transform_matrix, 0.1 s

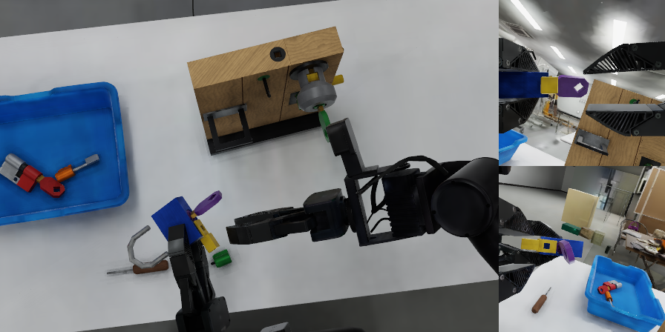R 342 41 253, -3 94 -35, 34 -32 -88, 35. L 351 127 233, 97 13 18, 21 -29 -93, 28. Camera 233 38 1178, 22 -2 -98, -11 -99 0
right matrix: 0.939 0.344 -0.027 0.342 0.145 -0.321 0.936 0.041 0.313 -0.882 -0.351 0.253; gripper: 0.035
left matrix: 0.068 0.214 0.974 0.351 -0.947 -0.293 0.131 0.127 0.313 -0.932 0.183 0.233; gripper: 0.028

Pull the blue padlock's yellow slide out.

right matrix: 0.953 0.296 0.058 0.330 0.044 -0.328 0.944 0.043 0.298 -0.897 -0.326 0.252; gripper: 0.034
left matrix: 0.140 0.248 0.958 0.354 -0.921 -0.323 0.218 0.129 0.364 -0.913 0.183 0.233; gripper: 0.000
